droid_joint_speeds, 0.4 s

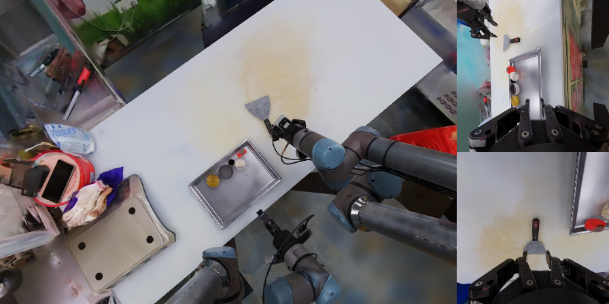R joints 95 -100 152 -176 -101 16, 389 -234 127, 57 -15 -81, 24 97 0, 46. L joints -31 -111 144 -97 -54 -219, 154 51 121, 68 0 -73, -73 0 -68, 26. Camera 332 78 904, 12 -10 -99, -62 -78 0

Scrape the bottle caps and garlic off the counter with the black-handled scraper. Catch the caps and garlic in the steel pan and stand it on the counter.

[0.00, 0.00, 0.00, 0.00, 0.00, 0.00, 0.48, 0.00, 0.00, 0.00, 0.00, 0.00, 0.00, 0.71]
